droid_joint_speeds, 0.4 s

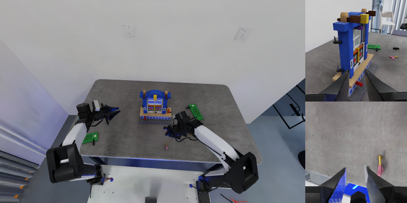R joints 30 79 59 -45 -21 38, 246 -93 137, 12 49 -86, -3 -87 -50, 25. L joints 17 78 46 3 76 29, 343 230 244, 49 -86 -14, -87 -49 1, 21. Camera -105 -5 890, 64 3 -77, 5 -100 1

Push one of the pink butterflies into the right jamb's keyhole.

[0.31, 0.24, 0.08, -0.23, 0.41, 0.03, 0.73, 0.00, 0.00, 0.00, 0.00, 0.00, 0.00, 0.75]
